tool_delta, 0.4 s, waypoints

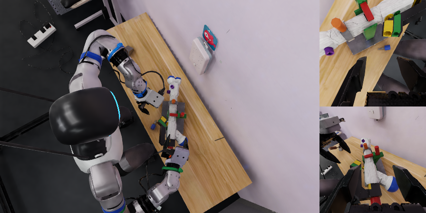R 68 884 119, 17 30 94, 95 19 -23, 60. L -31 926 256, 36 88 -31, -54 -7 -84, 56. Camera 1067, 0 96 27, 100 0 0

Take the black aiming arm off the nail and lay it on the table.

R504489494515505472501 L543511510481501501501
